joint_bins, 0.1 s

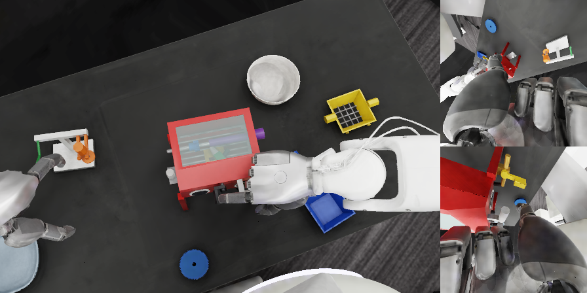R joints 85 -60 -23 120 -121 -9 1, 350 -47 168, 16 33 -93, -59 -72 -36, 53, tips -56 -63 201, -52 -123 201, -24 -75 100, -4 -78 94, 14 -85 84. L joints 91 -80 5 112 -89 41 -3, 440 250 280, -2 -21 -98, 99 -11 0, 96, tips -63 45 199, -65 159 197, -22 76 100, -2 78 94, 15 87 84. Camera 225 53 964, 29 -11 -95, -37 -93 0

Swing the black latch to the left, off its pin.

130 132 129 128 133 135 126 147 128 128 128 128 128 128 128 128 128 128 128 128 128 128 128 128 128 128 128 128 128 128 255 128 128 128 128 128 128 128 128 128 128 128 128 128 128 128
